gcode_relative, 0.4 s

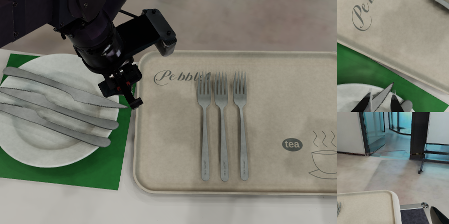R 247 -319 228, 99 -8 -8, -9 -100 -4, 88. L 416 52 90, 4 -19 -98, -89 -46 5, 19. Camera 73 -23 678, 45 0 -89, 1 -100 0

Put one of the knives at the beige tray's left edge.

T2 G91 G1 X28.2 Y91.4 Z4.2 A4.9 B0.2 C-29.9 S22.6
